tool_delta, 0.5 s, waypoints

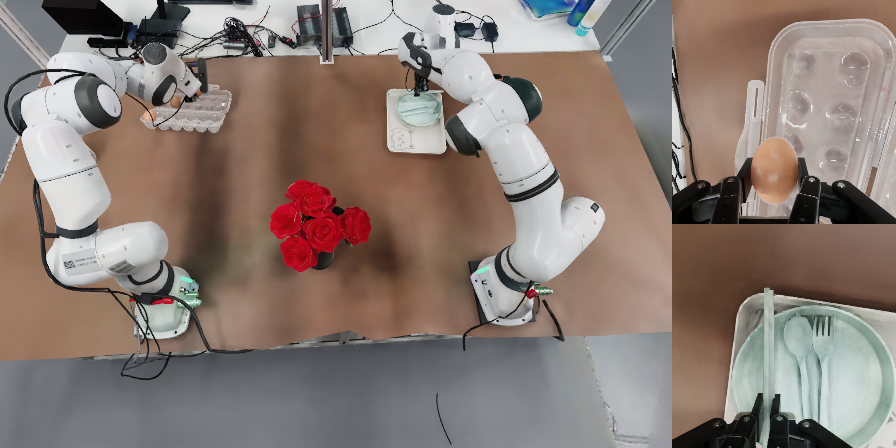R 329 1099 1049, -1 100 2, 10 2 -99, 11. L -535 1107 1054, -3 89 45, 6 45 -89, 44. Camera 1160, 1 91 40, 100 -1 0

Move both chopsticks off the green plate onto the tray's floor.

R462548490497500428489 L510518435483485436499
